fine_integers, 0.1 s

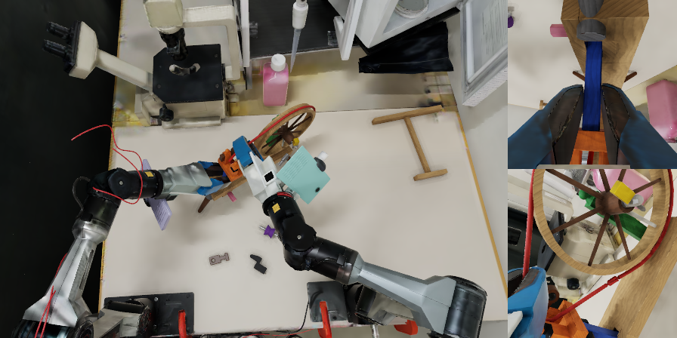R 358 -16 253, 89 20 -40, -26 -51 -82, 1. L 317 41 156, 24 -60 -77, 90 44 -6, 16. Camera 46 -24 984, 32 -1 -95, -7 -100 -1
35825,-1603,25293,-19659,9483,-11158,132,31668,4079,15612,13131,21588,-5535,1551

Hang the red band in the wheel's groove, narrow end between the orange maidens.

35833,-1603,25308,-19647,9489,-11157,128,31645,4091,15620,13136,21590,-5534,0
